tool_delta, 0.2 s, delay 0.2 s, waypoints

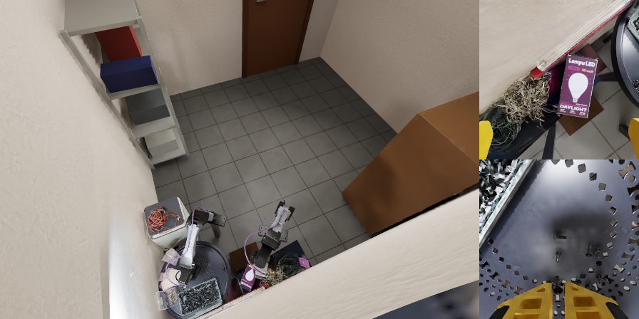R -289 1569 145, 0 99 -13, -88 6 48, 4. L 118 1337 144, -11 89 -45, -97 0 25, 93. Camera 1635, 0 85 53, 100 0 0

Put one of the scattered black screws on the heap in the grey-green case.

R519456491504501501496
